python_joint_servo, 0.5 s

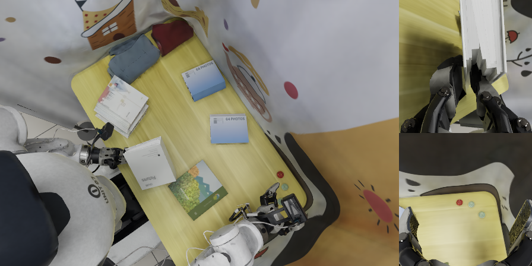R joints -69 -64 88 -121 -73 18 69, 530 -308 302, 88 -7 -47, -8 -100 0, 120. L joints 144 -72 -76 -116 49 -26 8, 167 96 108, 79 -57 -23, -20 -60 78, 6. Camera 348 -95 1086, 9 13 -99, 84 -54 0
right.servo_j([-1.212, -1.122, 1.529, -2.108, -1.270, 0.320, 1.202])
right.gripper.move(0.120)
left.servo_j([2.514, -1.264, -1.329, -2.028, 0.851, -0.462, 0.144])
left.gripper.move(0.006)

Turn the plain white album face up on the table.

left.servo_j([2.585, -1.251, -1.332, -2.046, 0.473, -0.428, -0.020])
left.gripper.move(0.000)
